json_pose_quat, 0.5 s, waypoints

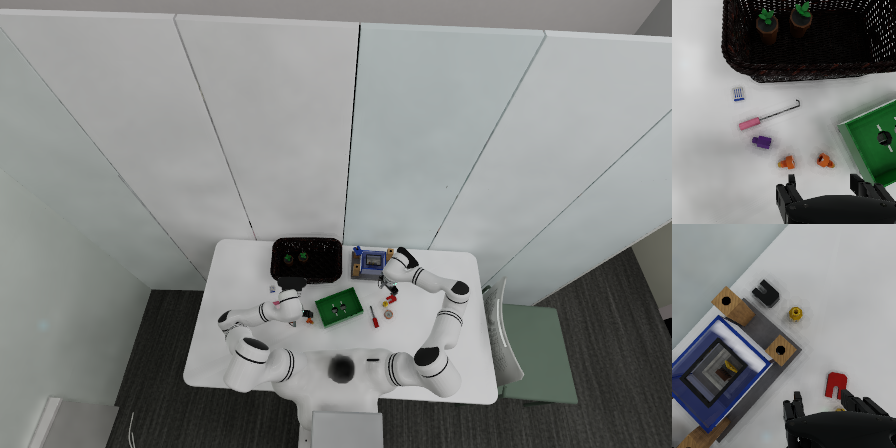R 375 -194 76, 14 -6 -99, -74 -67 -6, 46. L 231 156 129, 17 0 -99, 1 -100 0, 62. Camera -141 22 1462, 50 1 -86, 3 -100 1
{"right": {"position": [0.375, -0.194, 0.076], "rotation": [0.002, -0.910, 0.408, -0.074], "gripper": 0.046}, "left": {"position": [0.231, 0.156, 0.129], "rotation": [0.001, -0.996, -0.002, -0.085], "gripper": 0.062}}

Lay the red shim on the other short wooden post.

{"right": {"position": [0.348, -0.217, 0.052], "rotation": [-0.030, -0.859, 0.508, -0.058], "gripper": 0.047}, "left": {"rotation": [0.000, -0.996, -0.003, -0.084]}}
